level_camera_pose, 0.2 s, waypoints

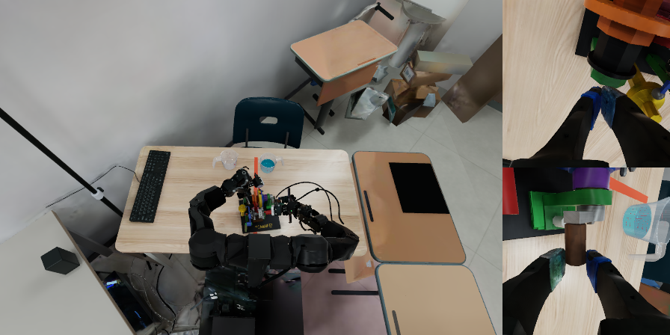R 158 1165 488, -42 70 57, -9 -66 75, 17. L -19 1149 502, 0 100 1, 38 1 -93, 0. Camera 1268, 2 87 50, 100 -2 0
R540791372458570557491434575017 L495787376500600501538501407000

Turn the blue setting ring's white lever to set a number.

R540791372457569558492433574000 L495790374501600499539499408000
